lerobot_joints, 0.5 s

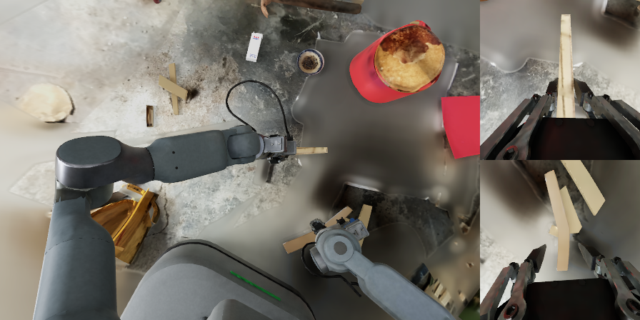R joints -19 54 -69 102 135 22 76, 244 -142 96, -3 -17 -98, -54 -82 16, 66. L joints 27 -51 51 -75 -38 21 13, 443 78 59, 27 -47 -84, -87 -50 0, 27. Camera 295 184 1011, 5 2 -100, 47 -88 0
{"right_j1.pos": -19.2, "right_j2.pos": 53.9, "right_j3.pos": -68.6, "right_j4.pos": 101.9, "right_j5.pos": 135.2, "right_j6.pos": 21.9, "right_j7.pos": 75.9, "right_grip.pos": 65, "left_j1.pos": 27.0, "left_j2.pos": -50.8, "left_j3.pos": 51.5, "left_j4.pos": -74.8, "left_j5.pos": -38.4, "left_j6.pos": 20.8, "left_j7.pos": 13.0, "left_grip.pos": 27}

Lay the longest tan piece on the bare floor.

{"right_j1.pos": -21.1, "right_j2.pos": 57.2, "right_j3.pos": -72.5, "right_j4.pos": 92.9, "right_j5.pos": 135.6, "right_j6.pos": 21.8, "right_j7.pos": 69.1, "right_grip.pos": 67, "left_j1.pos": 27.8, "left_j2.pos": -55.1, "left_j3.pos": 52.3, "left_j4.pos": -68.9, "left_j5.pos": -37.7, "left_j6.pos": 19.0, "left_j7.pos": 13.0, "left_grip.pos": 0}
